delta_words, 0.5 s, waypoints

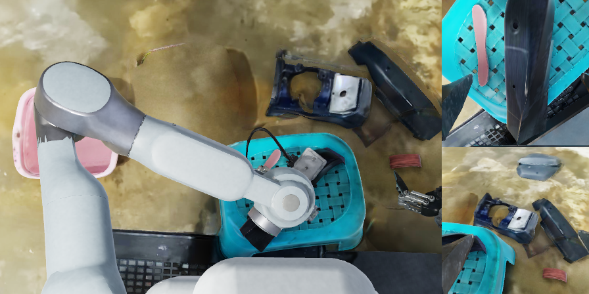R 387 1055 192, -20 58 79, 96 -3 26, 101. L 136 1146 149, 12 98 16, 78 0 -63, 101. Camera 1444, 0 98 21, 100 0 0

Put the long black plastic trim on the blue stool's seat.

L left 55 up 35 away 16 tipaway 7 cw 1 tipright 6 open 1
